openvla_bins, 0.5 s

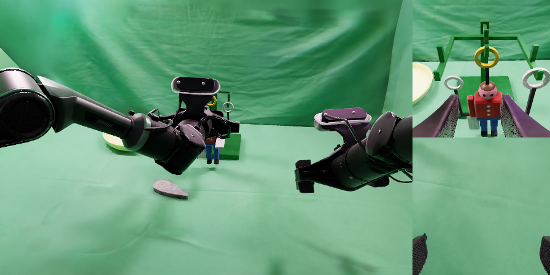R 219 75 673, -8 31 95, 99 -6 11, 99. L -7 -45 814, 12 -24 96, 99 8 -11, 39. Camera 511, 0 -88 -47

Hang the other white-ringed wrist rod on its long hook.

128 128 128 128 128 128 255 114 128 141 125 128 128 101
